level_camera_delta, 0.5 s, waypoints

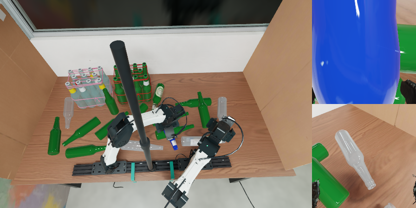R 367 791 377, 61 41 68, 75 -1 -67, 92. L 60 907 419, 5 98 17, -95 10 -29, 90. Camera 1008, -1 84 55, 100 1 0

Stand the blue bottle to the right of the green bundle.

R500500500500500500500 L501509504500499499501
